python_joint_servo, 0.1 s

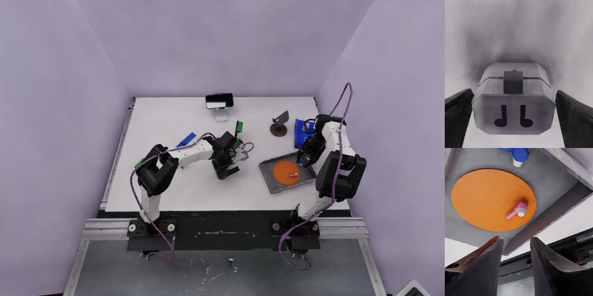R joints -15 98 77 -71 0 24, 263 -361 109, -1 0 -100, -64 -77 1, 29. L joints -47 112 78 -39 8 22, 263 8 32, 10 -31 -95, -94 -33 0, 82. Camera -173 11 951, 52 -1 -85, -1 -100 0
right.servo_j([-0.258, 1.703, 1.351, -1.241, 0.006, 0.422])
right.gripper.move(0.029)
left.servo_j([-0.819, 1.956, 1.359, -0.673, 0.141, 0.388])
left.gripper.move(0.082)

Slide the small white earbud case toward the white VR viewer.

left.servo_j([-0.819, 1.956, 1.359, -0.671, 0.141, 0.388])
left.gripper.move(0.078)
